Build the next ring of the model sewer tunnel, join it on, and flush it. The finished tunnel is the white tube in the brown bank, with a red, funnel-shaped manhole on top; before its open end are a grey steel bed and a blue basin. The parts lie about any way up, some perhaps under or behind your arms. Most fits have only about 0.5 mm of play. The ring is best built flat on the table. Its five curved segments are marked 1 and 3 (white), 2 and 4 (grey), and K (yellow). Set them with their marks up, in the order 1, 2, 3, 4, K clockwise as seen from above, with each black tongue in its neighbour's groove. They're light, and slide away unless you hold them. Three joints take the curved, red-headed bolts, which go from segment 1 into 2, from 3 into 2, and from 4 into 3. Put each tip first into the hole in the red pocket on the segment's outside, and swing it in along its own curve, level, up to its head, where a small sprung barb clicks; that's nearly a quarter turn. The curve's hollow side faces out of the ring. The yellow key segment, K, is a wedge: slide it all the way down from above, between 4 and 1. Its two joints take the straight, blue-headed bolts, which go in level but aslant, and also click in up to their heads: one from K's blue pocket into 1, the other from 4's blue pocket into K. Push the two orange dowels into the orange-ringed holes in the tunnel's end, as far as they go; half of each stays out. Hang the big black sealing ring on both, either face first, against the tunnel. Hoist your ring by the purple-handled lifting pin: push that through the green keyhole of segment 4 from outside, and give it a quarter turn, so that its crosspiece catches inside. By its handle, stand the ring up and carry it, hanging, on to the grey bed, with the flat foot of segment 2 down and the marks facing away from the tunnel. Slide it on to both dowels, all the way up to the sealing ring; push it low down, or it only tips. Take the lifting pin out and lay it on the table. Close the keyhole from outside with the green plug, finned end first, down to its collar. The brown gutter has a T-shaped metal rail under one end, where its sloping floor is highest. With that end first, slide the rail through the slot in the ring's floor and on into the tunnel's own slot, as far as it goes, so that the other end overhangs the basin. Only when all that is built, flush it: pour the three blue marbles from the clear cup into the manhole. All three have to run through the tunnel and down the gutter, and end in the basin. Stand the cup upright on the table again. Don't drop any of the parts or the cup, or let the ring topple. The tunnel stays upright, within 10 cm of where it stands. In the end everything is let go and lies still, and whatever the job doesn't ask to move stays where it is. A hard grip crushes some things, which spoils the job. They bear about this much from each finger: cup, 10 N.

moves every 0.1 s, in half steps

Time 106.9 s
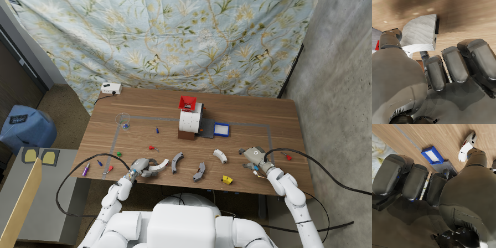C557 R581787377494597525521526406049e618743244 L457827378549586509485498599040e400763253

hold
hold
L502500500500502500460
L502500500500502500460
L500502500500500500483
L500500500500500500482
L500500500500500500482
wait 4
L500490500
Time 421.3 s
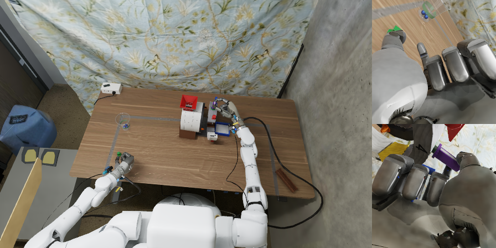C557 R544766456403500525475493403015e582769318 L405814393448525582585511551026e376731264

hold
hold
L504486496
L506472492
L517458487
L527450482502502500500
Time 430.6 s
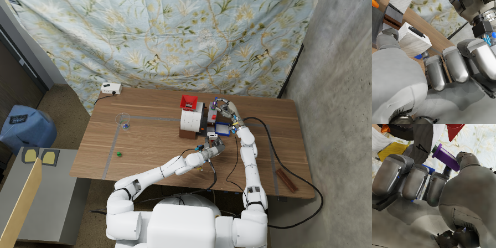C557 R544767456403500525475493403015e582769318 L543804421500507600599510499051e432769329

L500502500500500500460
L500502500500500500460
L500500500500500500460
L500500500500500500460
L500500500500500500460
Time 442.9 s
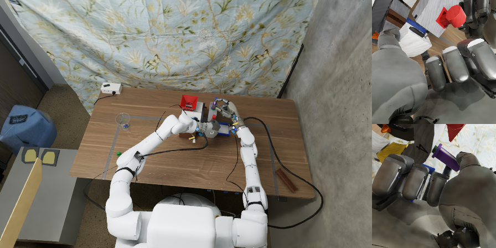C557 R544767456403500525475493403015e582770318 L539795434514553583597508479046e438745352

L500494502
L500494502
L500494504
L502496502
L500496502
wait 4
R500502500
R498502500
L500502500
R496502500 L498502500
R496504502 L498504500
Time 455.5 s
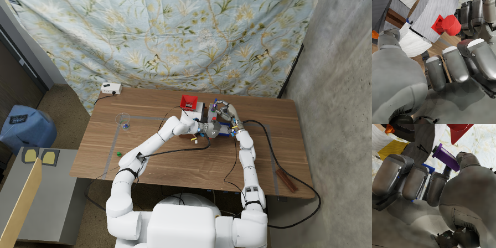C557 R544770455404499526474499404015e580770319 L540797435511554584598507483046e440747351

hold
hold
R500498498
R500498498
R500498496
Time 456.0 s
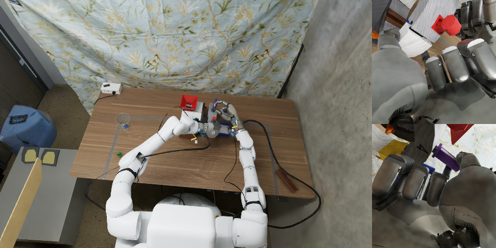C557 R544770455404499527474498404015e581770318 L540797435511554584598507483046e440747351

R500496496
R500496496
hold
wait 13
R500498500
R502500500500502500490
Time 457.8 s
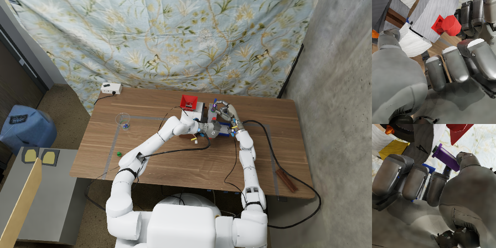C557 R544770454404500527473498404015e581770318 L540797435511554584598507483046e440747351

R502500502
hold
R502500502498502502490
R502502502
hold
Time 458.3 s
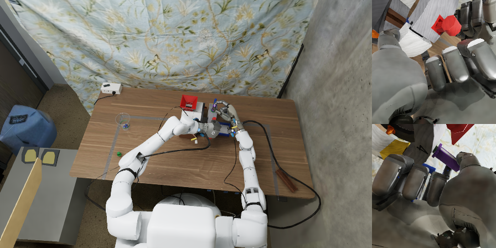C557 R544770454404499527473498404015e581771317 L540797435511554584598507483046e440747351

R502500502
R502502504498502500490
R502502504
hold
R502502502498502500490
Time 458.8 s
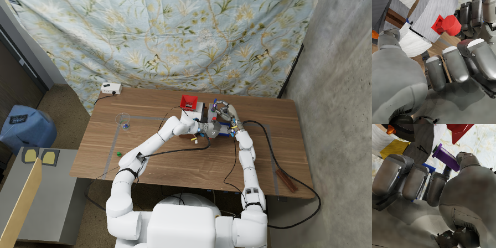C557 R544770455404499528472497404015e581771317 L540797435511554584598507483046e440747351

R502504502
R502504502
R502504502500504500490
R504504502
R502504502
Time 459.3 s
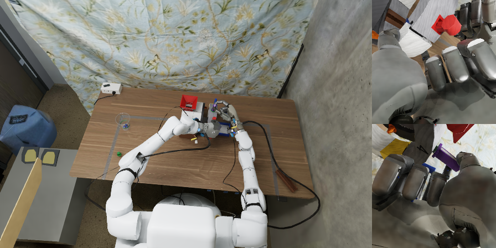C557 R544770455405499530470497405015e581771316 L540797436511554584598507483046e440747351

R502504502
R502504502
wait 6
R500502502 L500500498
R500502502498500498490
R500500502
R500500502498502496490 L500500498502500500490
hold
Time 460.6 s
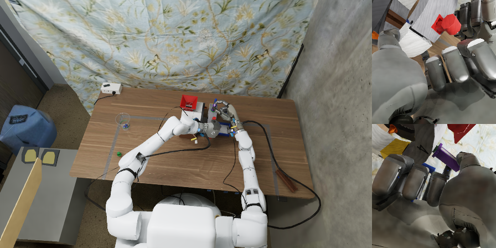C557 R544771455405501530470496405015e581771316 L540797436510553584598508483046e440747351

R500498500
L502502498
R500498502500500498490
R500498502500502496490 L500502498
L500502496
hold
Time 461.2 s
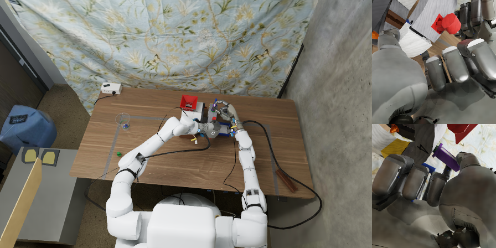C557 R544771456405503531469496405015e581772315 L540797435510553584598508483046e439747350

hold
hold
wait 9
R498498500
R498498498
R500500498
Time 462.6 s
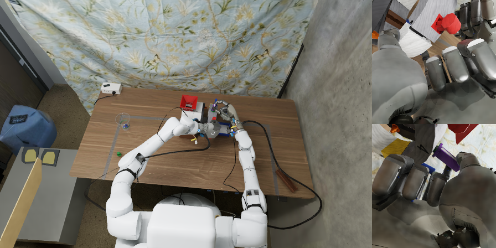C557 R544771456405503531468496405015e581772315 L540797435510553584598508483046e439747350

hold
R500500498502498500490
R500500498
R498502498
hold
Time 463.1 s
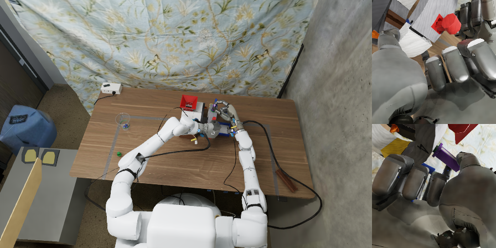C557 R544771455405503531469497405015e581772315 L540797435510553584598507483046e439747350

hold
R498502498
R498502496502500500490
R498502496
R498504498
R498504498
R498504498
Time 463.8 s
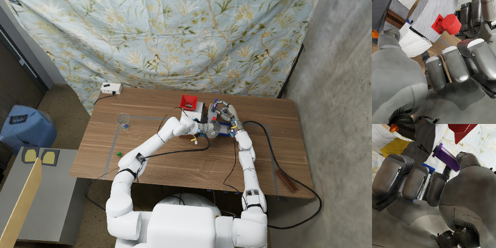C557 R544771455405503531469498405015e581772315 L540797435511553584598507483046e439747350

R498504498
R498504498
R500504498
R500504498
R500504498
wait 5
R500502500
R500500500
R500498500
R500496500
R500494502
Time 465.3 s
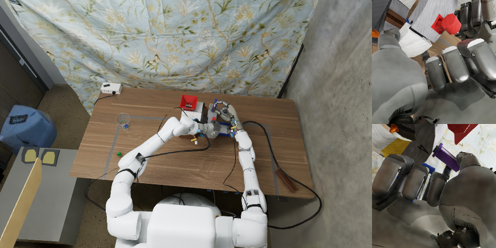C557 R544771455405503531469498405015e581772315 L540797435511553584598507483046e439747350

R500492502
R502492502 L500498502
R502490504 L500498504
R502488504 L500498504
R502488506 L500498506498500500490
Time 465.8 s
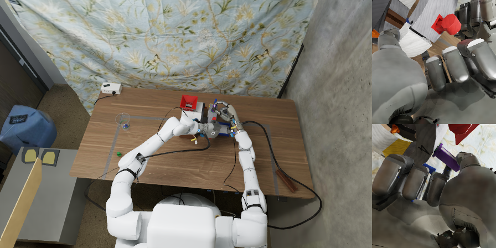C557 R544771455405503531469497405015e581772315 L540797435511553584598507483046e439747350

R502488506 L500498506
R500488506 L500498506
R500488506 L500498506498500500490
R500486506 L500498506
R500486506 L500498506498500500490
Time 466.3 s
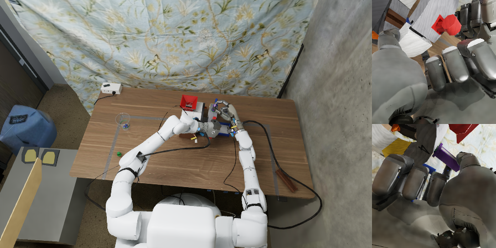C557 R545771456405503531469497405015e581771316 L540797436511555583598507482046e441746351

R498486506 L500498506
R498486506 L498498506498500502490
R498486506 L498498506496498502490
R498486504 L498498506
R498486504 L498498504
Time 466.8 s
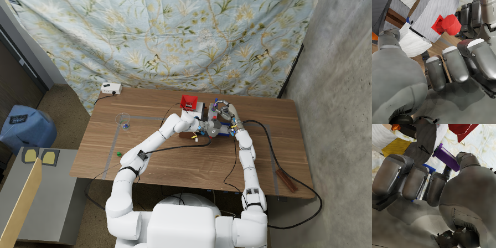C557 R545771457405503531469497405015e581771316 L540797436511557582598507482046e442744352

R496486502 L498498504
R496486502 L498498504
R498488502 L496498504
R498488502 L496498502
R500490502
R500492502
R502492502
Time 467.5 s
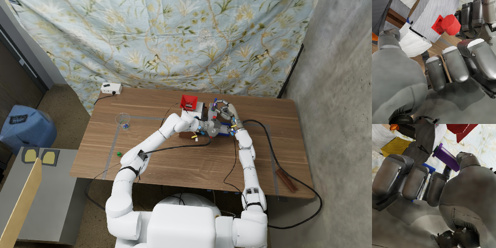C557 R544771457405503531469497405015e581771317 L540796437510557582598507483046e442744352

R502494500
R502496500
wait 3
L502500500
hold
R502498502 L502500502
R502498502 L504500502498502500490
R504498504 L504500504496502500490
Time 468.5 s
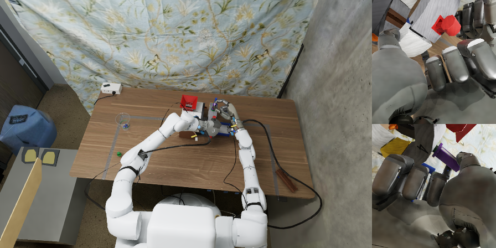C557 R544770457405503531469497405015e581771317 L540796437511558581598507482046e442744353

R504498504 L502498504
R502498504 L502498504496500500490
hold
R502498502 L504498502
R502498502 L504500502496500500490
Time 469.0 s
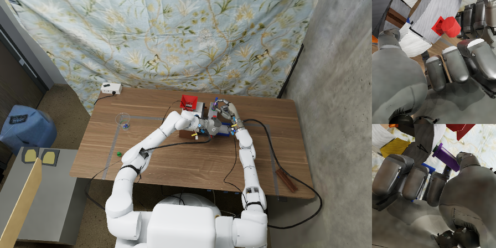C557 R545770457405503531469497405015e581770317 L541796438510559580598507482046e444742354

L504498502
R502498504
R502498504
L504502496
L504502496
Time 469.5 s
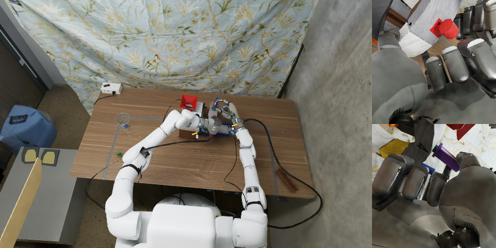C557 R545770458405503531469497405015e581770318 L541796439510560579598507483046e445741354

L502502496
L502502498
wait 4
R500500498
R500502498
R500504498
R500506498
